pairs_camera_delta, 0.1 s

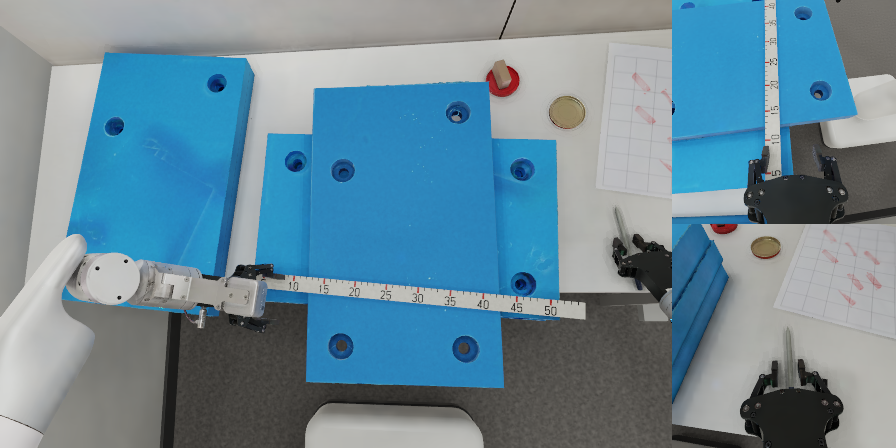R 516 37 833, -5 -57 82, 98 -18 -7, 28. L -100 116 735, 70 20 69, -10 98 -18, 62. Camera 894, -11 -19 -98

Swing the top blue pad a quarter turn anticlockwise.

R: position x=-2 y=-9 z=-34 rotation rx=+0.8 ry=+1.5 rz=-2.3 grip=+40 | L: position x=+3 y=+14 z=-4 rotation rx=+0.5 ry=-2.4 rz=+0.5 grip=+1
